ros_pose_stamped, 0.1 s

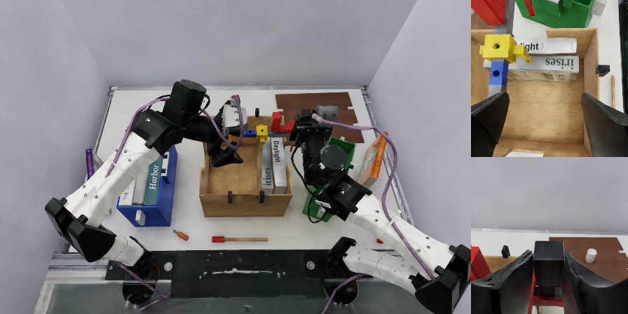R 311 -173 359, 99 1 13, 1 -100 1, 26. L 245 0 321, 8 -88 -47, -99 -5 -9, 79. Camera -162 15 944, 51 -1 -86, -1 -100 0
right_pose: {position: {x: 0.3110, y: -0.1731, z: 0.3586}, orientation: {x: 0.659, y: 0.008, z: 0.752, w: 0.002}}
right_gripper: {position: 0.0259}
left_pose: {position: {x: 0.2448, y: 0.0004, z: 0.3208}, orientation: {x: 0.604, y: -0.610, z: 0.398, w: 0.324}}
left_gripper: {position: 0.0795}

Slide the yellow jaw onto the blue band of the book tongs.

right_pose: {position: {x: 0.3111, y: -0.1731, z: 0.3585}, orientation: {x: 0.659, y: 0.008, z: 0.752, w: 0.002}}
right_gripper: {position: 0.0000}
left_pose: {position: {x: 0.2676, y: -0.0133, z: 0.3330}, orientation: {x: 0.575, y: -0.596, z: 0.429, w: 0.361}}
left_gripper: {position: 0.0799}
